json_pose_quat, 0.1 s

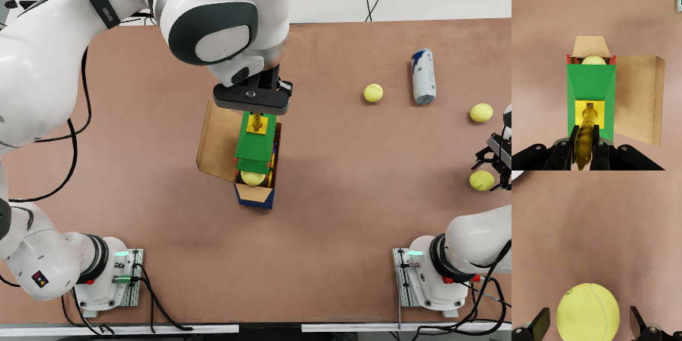R 253 -746 35, -29 26 -92, 93 30 -21, 88. L 273 24 477, -1 2 -100, 16 99 1, 19. Camera -81 21 1039, 35 1 -94, 0 -100 -1
{"right": {"position": [0.253, -0.746, 0.035], "rotation": [0.199, -0.591, -0.782, -0.014], "gripper": 0.088}, "left": {"position": [0.273, 0.024, 0.477], "rotation": [0.003, -0.078, -0.997, -0.008], "gripper": 0.019}}

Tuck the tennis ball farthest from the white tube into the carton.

{"right": {"position": [0.249, -0.743, 0.030], "rotation": [0.192, -0.589, -0.785, -0.017], "gripper": 0.089}, "left": {"position": [0.272, 0.026, 0.456], "rotation": [-0.001, -0.078, -0.997, -0.002], "gripper": 0.000}}
